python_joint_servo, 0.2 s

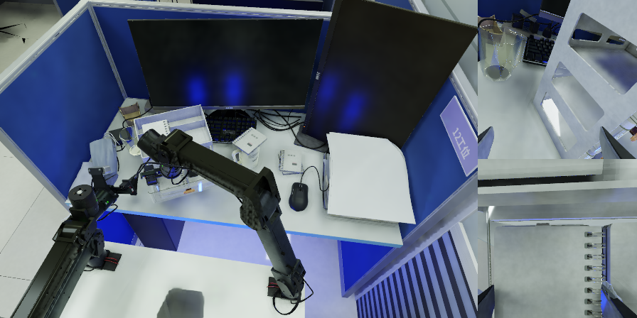R joints 65 114 113 -67 11 37, 229 99 184, 30 25 -92, 45 -89 -10, 81. L joints 1 2 3 -10 10 -18, 240 274 128, 96 -17 -22, -9 -93 36, 89. Camera -257 -193 929, 62 10 -78, 15 -99 0
right.servo_j([1.133, 1.983, 1.976, -1.168, 0.199, 0.648])
right.gripper.move(0.081)
left.servo_j([0.025, 0.032, 0.047, -0.182, 0.179, -0.319])
left.gripper.move(0.089)

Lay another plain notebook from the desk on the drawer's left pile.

right.servo_j([1.133, 1.977, 1.958, -1.135, 0.192, 0.648])
right.gripper.move(0.070)
